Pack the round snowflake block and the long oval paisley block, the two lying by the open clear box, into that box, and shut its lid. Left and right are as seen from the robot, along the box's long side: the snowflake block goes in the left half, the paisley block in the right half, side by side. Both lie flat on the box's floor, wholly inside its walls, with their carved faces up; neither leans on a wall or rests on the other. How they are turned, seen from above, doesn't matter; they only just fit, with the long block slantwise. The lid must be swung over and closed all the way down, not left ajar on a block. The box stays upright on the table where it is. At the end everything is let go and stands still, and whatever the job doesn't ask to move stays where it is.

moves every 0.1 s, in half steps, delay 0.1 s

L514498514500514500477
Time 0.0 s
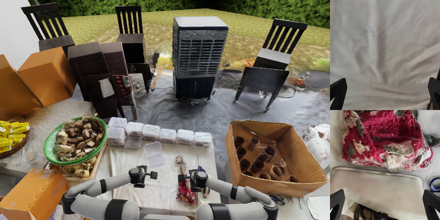C546 R544774346498600498500502600089e601688294 L458774352500600501496501400089e402687301

R503500503 L526498526500530500477
R503500503 L544492546500550500488
L555494550497562501500
R503500503 L563490562499568502500e534504555
L568488566502572501500e539510559
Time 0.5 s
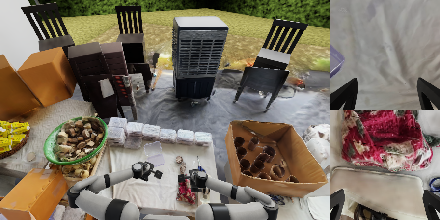C546 R544774346498600498500502600089e601688294 L470773362502600499452500412065e407689308

L571486571504574501500
L571490565499572502500
L578498559499572502500
L586504554499572502500
L601518543499574502500
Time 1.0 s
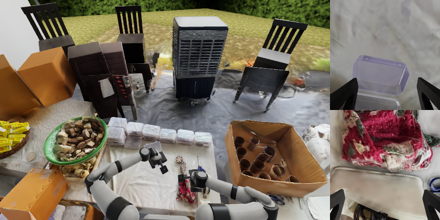C546 R544774346498600498500502600089e601688294 L489770380501600501408502461065e422695324

L611526536499574502500
L620536522497568501500
L623540515497562501500
L620544501498554499500e637532534
L617544493498546499500e636524520
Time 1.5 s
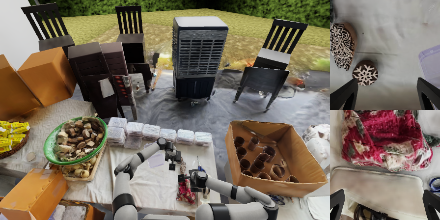C546 R544774346498600498500502600089e601688294 L517778387500600501402500518065e449706337

L594534492500534500500
L574528489499524497500
L539516490499514497500
L509508493
L497504497
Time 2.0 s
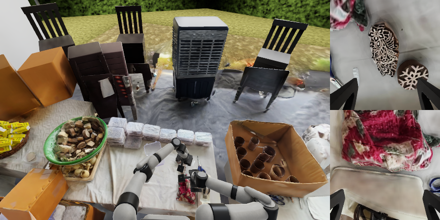C546 R544774346498600498500502600089e601688294 L531783387501600501407501536065e469709339

L496504499
L496504499
L494506498
L496504499
L496504500
L496502500
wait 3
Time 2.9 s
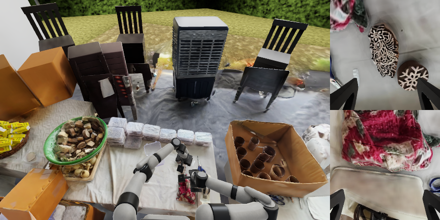C546 R544774346498600498500502600089e601688294 L531783386501600501407501536065e469710339

hold
L503528497500494500500
L506556496500488500500
L507576494498488499500
L510574491498492499500
L513552494
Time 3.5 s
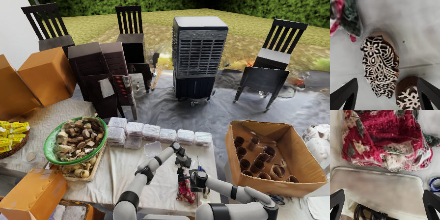C546 R544774346498600498500502600089e601688294 L530797386500600501405499530065e470715338

L514534497
L513512501
L510500497
L509496499
L506496500
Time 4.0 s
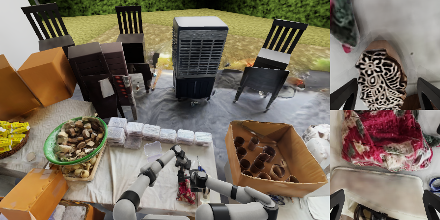C546 R544774346498600498500502600089e601688294 L531802386500600501404500529065e474718337

L507496499
L506498500
L504498501
L504498500
hold
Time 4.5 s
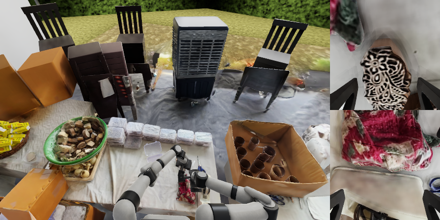C546 R544774346498600498500502600089e601688294 L532801386501600501404500529065e474718337

hold
L498500499500500500495
L500500500500500500495
L500500500500500500490
L497500501500500500490
L497500501500500500490
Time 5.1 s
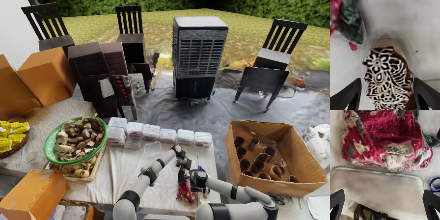C546 R544774346498600498500502600089e601688294 L532801386501600501404501529051e474718337

L498500499500500500490
L500500500500500500490
L497500501500500500490
L500500500500500500490
L500500500500500500495
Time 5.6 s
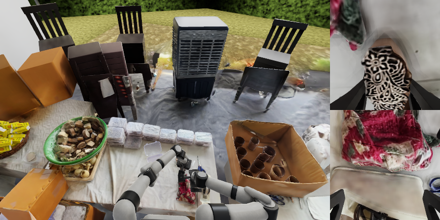C546 R544774346498600498500502600089e601688294 L532801386501600500404501529043e473717337

L500500500500500500495
L500474500500500500495
L500446500500500500505
L476432523504484501500
L454430544506466502500
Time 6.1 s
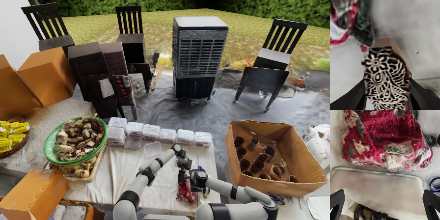C546 R544774346498600498500502600089e601688294 L533793385504600499404504526043e468716337

L417466557502446505500
L398494567500432506500
L391506566500428506500
L397502564500430504500
L405500548500430500500
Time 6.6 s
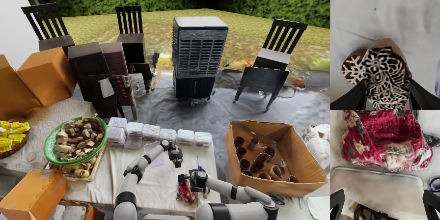C546 R544774346498600498500502600089e601688294 L511789400501600501404501470043e451713337

L402502534500430500500
L396512501497430501500
L392518478497432503500
L409520468497446503500e429488472
L426514475497458501500e449484477
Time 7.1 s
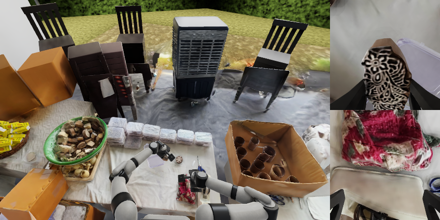C546 R544774346498600498500502600089e601688294 L488791401501600500438501422043e436713332

L462502491500478500500
L491490507503494499500
L502492505
L504492506
L504492506
L504492506
L502494505
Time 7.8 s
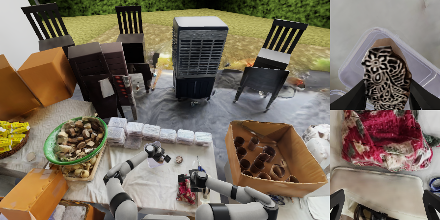C546 R544774346498600498500502600089e601688294 L483792399501600500445500417043e430712330

L501496503
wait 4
L495502502499498502500
L491504501500496500500
L488504502500494500500
L488504502
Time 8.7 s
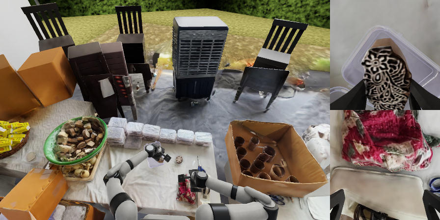C546 R544774346498600498500502600089e601688294 L483791400501600500446501416043e430712330

L492510499
L494516498
L494518498
L497516497
L502516494
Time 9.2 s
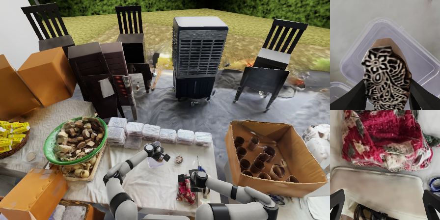C546 R544774346498600498500502600089e601688294 L481792401501600501448501415043e430712330

L503518497
L501520498
L500518496499502502500
L503514497499506502500
L505516498500508500500
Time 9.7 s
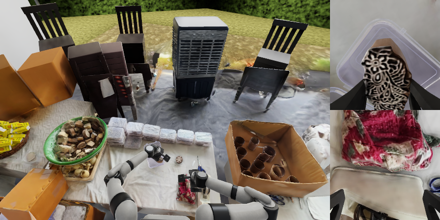C546 R544774346498600498500502600089e601688294 L481794401501600501447501415043e431713330

L505518498500506500500
L503516497
L503516497497504501500
L505516498498506499500
L505518498498506499500
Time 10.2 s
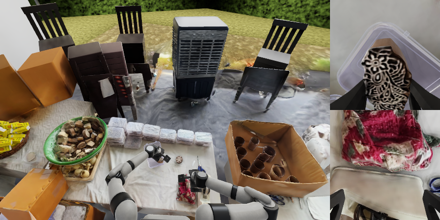C546 R544774346498600498500502600089e601688294 L482796402501600501444501417043e433714331

L503518497
L503516497
L504518495
L502518494
L500516494499504502500
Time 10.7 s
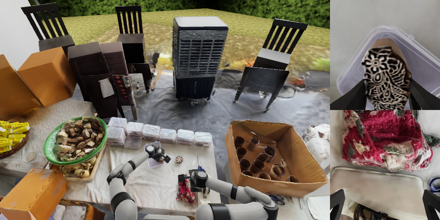C546 R544774346498600498500502600089e601688294 L483799402501600501444501417043e434715331

L500512496
L501510496
L502510494
L500508494
L500508494
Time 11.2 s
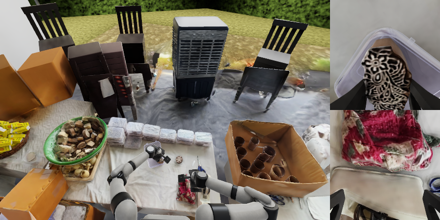C546 R544774346498600498500502600089e601688294 L483800402501600501443501418043e434716331

L501508496
L501504498
hold
hold
hold
L498500499500500500514
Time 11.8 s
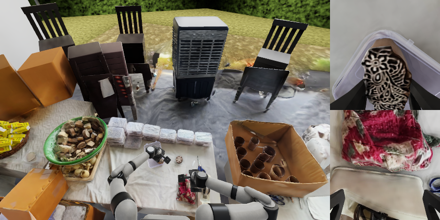C546 R544774346498600498500502600089e601688294 L483800402500600501442501418043e434716331

L501500498500500500508
hold
hold
hold
hold
